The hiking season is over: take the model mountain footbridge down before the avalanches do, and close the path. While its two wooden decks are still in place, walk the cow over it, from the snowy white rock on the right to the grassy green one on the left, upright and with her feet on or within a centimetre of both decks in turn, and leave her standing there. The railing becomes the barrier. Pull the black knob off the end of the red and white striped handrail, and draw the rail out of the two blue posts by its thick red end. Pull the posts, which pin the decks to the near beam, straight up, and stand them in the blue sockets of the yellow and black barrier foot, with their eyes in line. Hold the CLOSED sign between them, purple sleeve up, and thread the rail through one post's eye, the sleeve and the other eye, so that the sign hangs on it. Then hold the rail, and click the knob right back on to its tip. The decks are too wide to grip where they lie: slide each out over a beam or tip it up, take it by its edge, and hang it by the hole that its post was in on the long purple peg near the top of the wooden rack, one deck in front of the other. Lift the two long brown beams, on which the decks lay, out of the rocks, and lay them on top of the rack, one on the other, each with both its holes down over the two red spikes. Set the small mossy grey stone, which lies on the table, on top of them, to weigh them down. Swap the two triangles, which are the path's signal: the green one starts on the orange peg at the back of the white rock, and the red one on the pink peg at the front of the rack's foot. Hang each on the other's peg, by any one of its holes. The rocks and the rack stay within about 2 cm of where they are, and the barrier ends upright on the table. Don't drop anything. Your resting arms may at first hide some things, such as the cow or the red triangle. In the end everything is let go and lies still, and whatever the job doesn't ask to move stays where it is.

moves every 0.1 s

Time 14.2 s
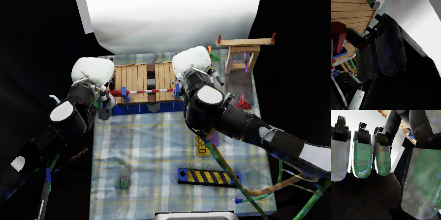C569 R505699338456590496506499400017 L453698335542591501499500600018

R513500502 L492500500
R513500503 L491500500
R514500503 L490501499500497501490
R516500503 L490501499500497501490
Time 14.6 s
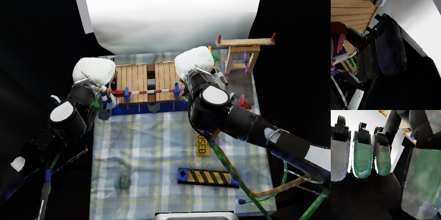C569 R506698337455589496507499400017 L454698335544590500499500600018

R518500503501502498490 L489501500499497502490
R520501504501503497490 L489501500499497502490
R519501505501503497490 L489501501500497502490
R512501503500503498490 L494500501
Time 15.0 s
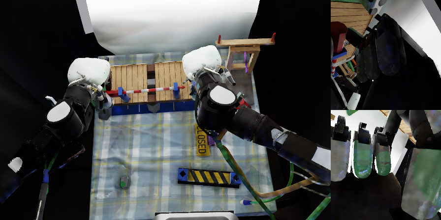C569 R512698338457590498504500400017 L451698335542591501496500600018

R505500501 L503500500
L505500499
L504500500
L503500500
L502500500
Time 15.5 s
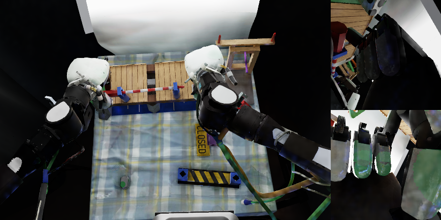C569 R512698338458591498504500400017 L450698335542591502496500600018

L502500500
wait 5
R511504490501500502490 L495499500500501500490
R523508480503501503490 L490497500500503501490
R541515465503502503490 L484498500
R555520456503503502490 L477499500
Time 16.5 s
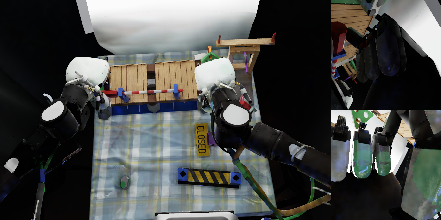C569 R517701332453588502503504400017 L450698335541591499500500600018

R560527453500503500490 L476500499
R559532453498503497490 L479499499
R549531460497502496490 L484499500
R540528467497501495490 L487499500
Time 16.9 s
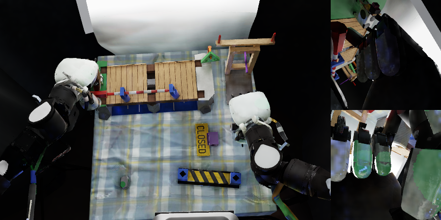C569 R540714313454589503498503400017 L442699335541591500499501600018

R528520477497500496490 L492499500
R519514483497499497490 L495499500
R512509489 L497499500
R508506491499500498490 L497499500
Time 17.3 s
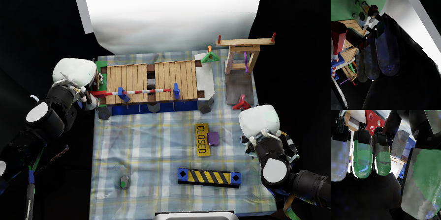C569 R545720307457590500499500400017 L441698335541591500499500600018

R505503495 L497499500
R501501498 L497499500
L498499500
hold
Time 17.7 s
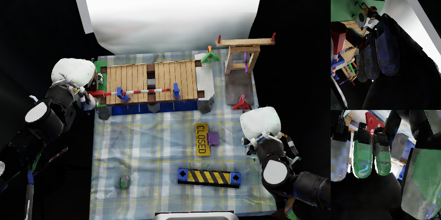C569 R546720307458591500498499400017 L441698335541591500499500600018

hold
hold
R500507499 L493500499
R500515499 L487500498
R501520499 L481499498500498501490
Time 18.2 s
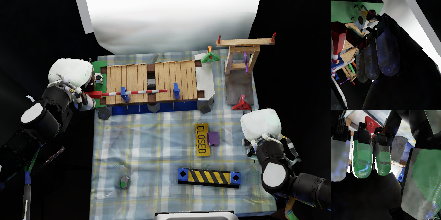C569 R547723306458591500498500400017 L438698334540591500499500600018

R500521500 L479499498
R500513500500500500523 L480499498
R500505501500500500523 L480500497
R500501501500500500516 L480500497500498500490
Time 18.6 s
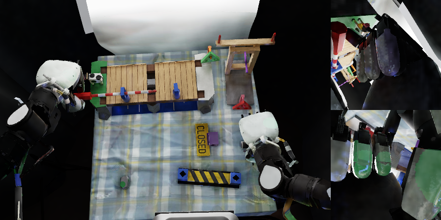C569 R546727306458591500499499400024 L432698334540592500498501600018

R501500501500500500511 L481500498
R500500501500500500508 L485499498
R500500501500500500506 L492499499
R500500501500500500505 L494500499
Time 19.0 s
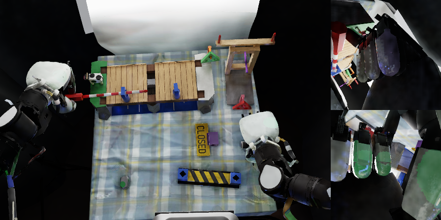C569 R547727306458591500499499400030 L426698333539592501496501600018

R500500500500500500505 L494500499
L492500499
L491500499500499500490
L491500499
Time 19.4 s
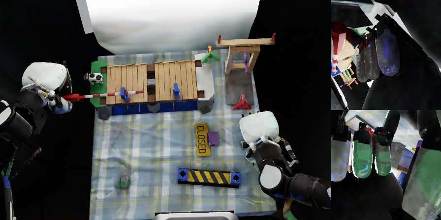C569 R547727306458591500499499400030 L423698333540592501496501600018

L494500499
L497500500
hold
hold
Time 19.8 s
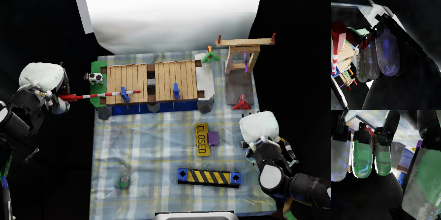C569 R547727306458591500499499400030 L421698333539592501495501600018

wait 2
R500485501 L496500499501500500490
R500471501 L490500499502500500490
R497452515506501506509 L485501498502500501490
R496442528511502510509 L483501498502500501490
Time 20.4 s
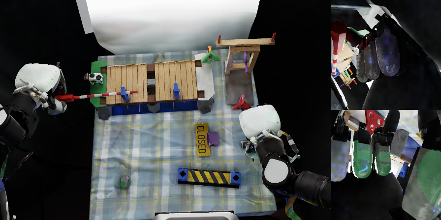C569 R545719308456590500499500400031 L419698333540592503496499600018

R492445536511498511512 L483500497
R486453537508493511510 L483500497501501501490
R475466536504485510508 L483500498
R465474535502478510506 L483500498
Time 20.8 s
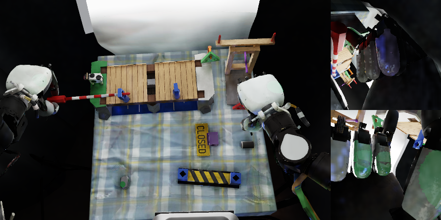C569 R537699323441581503512513402038 L413698332540592503497498600018

R459480534500474509506 L483500498
R458482534499473508505 L484500499499500500490
R457482535500473507505 L484500499
R457482535500473506505 L484499499498498500490
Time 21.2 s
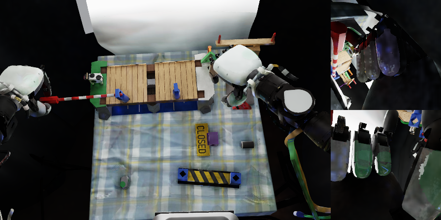C569 R522692336437575479546515413039 L408698332540591502497499600018

R454481534500474505500 L492500484497499501490
R453482534501475503500 L500502469495501502490
R455491526499478502500 L518505453497504503490
R458500518497481501500 L535507445496505505490
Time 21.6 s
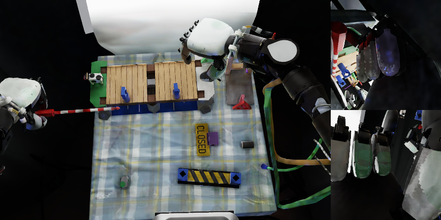C569 R507686347443571460571517431039 L408699320536593498498503600018

R474504509498489500500 L528506461501504501490
R484516498497493498500 L533509461503506499490
R490528488495492496500 L537513453504508500490
R496531488495494495500 L543513448503509499490
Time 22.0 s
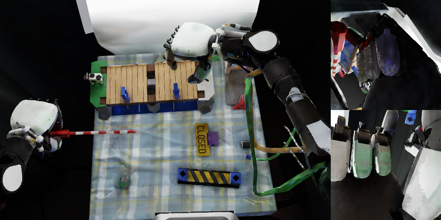C569 R501693346451571449579512440039 L420702306536593499504499600018

R497524490496496496500 L543514448499508498490
R498514493498497497500 L530509466499505497490
R498509495 L518504479500503498490
R499505497 L511502487
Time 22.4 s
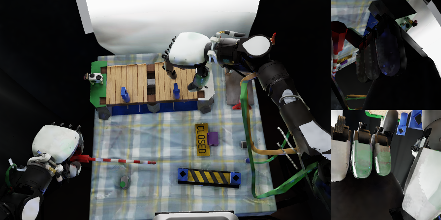C569 R500699343455571446581508442039 L431706293539592495511500599018

R500502499 L509501491501501498490
L507501494
L502501497
L502500499
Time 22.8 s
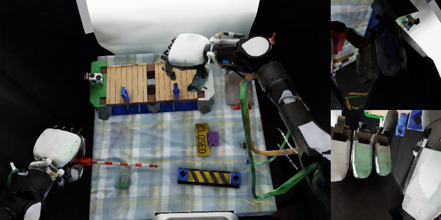C569 R500699343455571445582508443039 L432706291540592496511500599018

L502499499
L503499499
L502499500
hold
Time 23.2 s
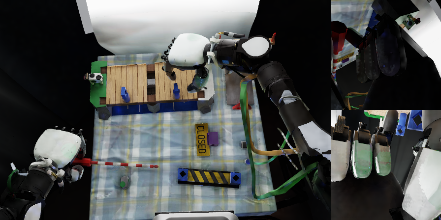C569 R500699343455571445582508443039 L432706291540592495511500599018

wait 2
R497507496
R494512492
R493515488
R493513488498500500500
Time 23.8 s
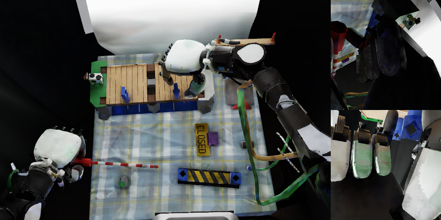C569 R497702341455571446582508443039 L432706291540592495512500599018

R495509492
R497507495
R499504497500500500460
R500502499500500500460
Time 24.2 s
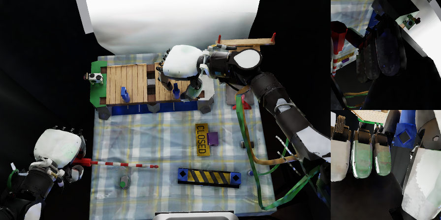C569 R496705339455570445581507442028 L432706291540592495512500599018

R500500500500500500475
R500500500500500500486
R500500500500500500486
R501500500500500500486
R501489500
R501477501
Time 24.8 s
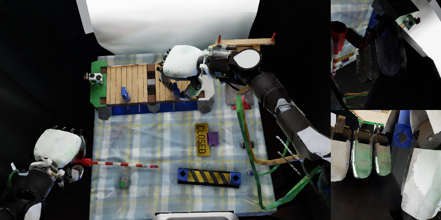C569 R496705338455570445581506442018 L432706291540592495512500599018

R501473496500502499490
R502475489500504497490
R503484475501507496490
R504490466502509496490
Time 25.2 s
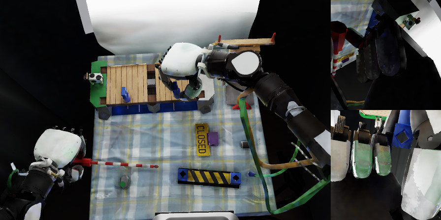C569 R496696333454572448576502435018 L432706291540592495512500599018

R506495456504508498490
R506499451505507499490
R507504441504506501490
R507509434504503502490
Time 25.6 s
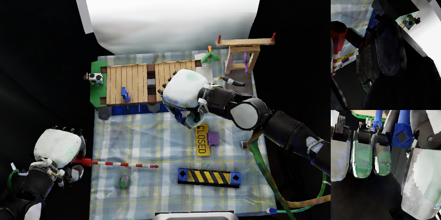C569 R498696318451575457569504428018 L432706291540592495512500599018

R506511429501501504490
R507512428499500505490
R506514442498500504490
R505517455498500504490
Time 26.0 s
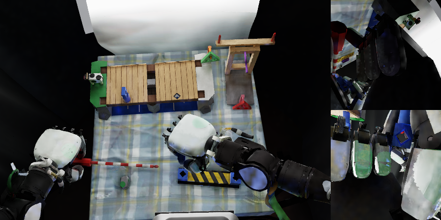C569 R499703290445571456568507427018 L432706291540592495512500599018

R503518478
R503519492
R500514499
R499510501
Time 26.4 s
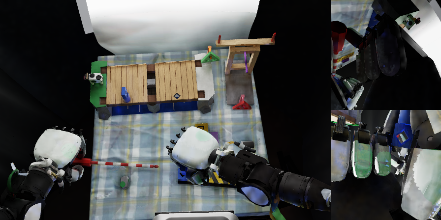C569 R500709286444571456568508427018 L432706291540592495512500599018

R499505500
R500503500
hold
hold
